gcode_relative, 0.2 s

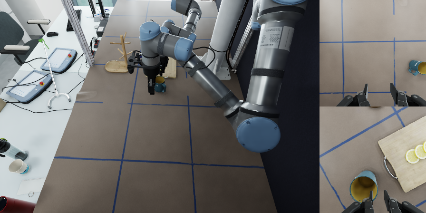R 396 213 132, -1 0 -100, -51 -86 0, 30. L 436 547 344, 0 0 -100, -2 -100 0, 56. Camera 379 1117 999, 2 -58 -82, -100 -4 0

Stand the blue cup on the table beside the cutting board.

T1 G91 G1 X0.0 Y0.0 Z0.0 A0.0 B0.0 C0.0 S30.0
T2 G91 G1 X0.0 Y0.0 Z0.0 A0.0 B0.0 C0.0 S55.8
